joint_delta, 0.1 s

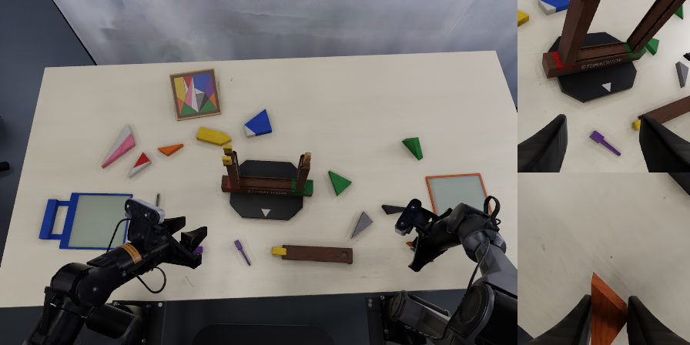R joints -26 81 -26 1 41 -77, 154 -369 51, 0 2 -100, 75 -66 -1, 23. L joints -17 41 -28 -34 41 17, 170 140 221, 53 -56 -64, -47 -82 33, 48. Camera 7 6 907, 37 0 -93, -3 -100 -1

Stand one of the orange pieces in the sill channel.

R575427504577594680477 L500500500500500500501
